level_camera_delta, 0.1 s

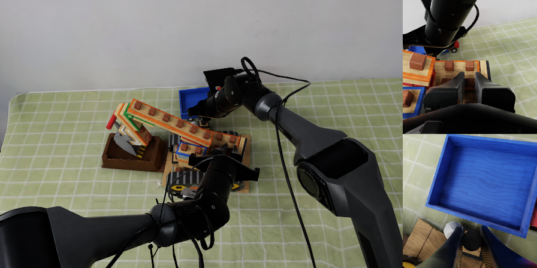R -27 660 487, -41 85 32, 88 27 39, 18. L 33 580 324, 23 51 83, 96 1 -27, 13. Camera 711, -4 84 54, 100 5 0

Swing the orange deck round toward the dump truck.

R490503495498499500485 L500500500500500500487
